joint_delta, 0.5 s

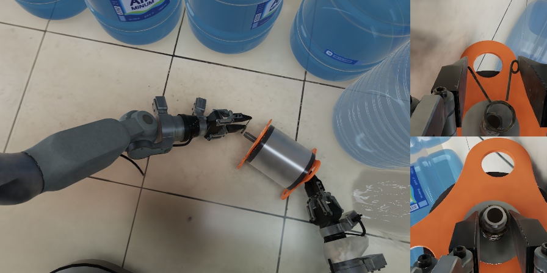R joints -48 55 -47 42 146 -22 -50, 434 -209 60, 77 58 -27, -38 7 -92, 22. L joints 37 -74 38 -32 -133 30 26, 503 -5 46, 53 -76 -38, 49 -10 87, 37. Camera 290 28 772, 18 7 -98, 41 -91 1

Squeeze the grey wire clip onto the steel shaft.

R500500500500500500500478 L504494501496501491496489
